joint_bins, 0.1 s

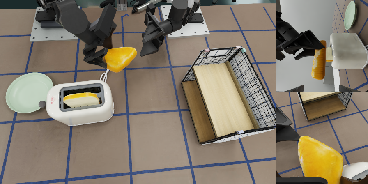R joints 29 131 140 -65 -31 -36, 429 -63 226, 17 68 -72, 96 -27 -2, 66. L joints -33 99 42 58 29 88, 385 71 225, 47 -88 1, -3 -3 -100, 74. Camera 778 -5 702, -41 8 -91, 6 100 6

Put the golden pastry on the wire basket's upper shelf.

128 128 128 128 128 128 215 126 130 133 124 126 129 255
